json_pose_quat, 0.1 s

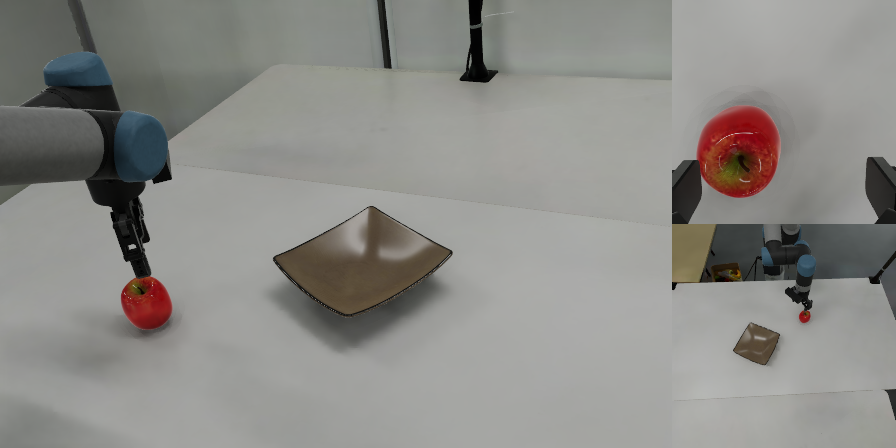R 545 236 150, 1 0 -100, -65 -76 -1, 85. Camera 33 -598 735, 63 56 -53, 58 -80 -15
{"arm": {"position": [0.545, 0.236, 0.150], "rotation": [0.002, -0.937, 0.349, -0.002], "gripper": 0.085}}

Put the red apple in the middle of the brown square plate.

{"arm": {"position": [0.550, 0.279, 0.113], "rotation": [0.000, -0.937, 0.349, 0.000]}}
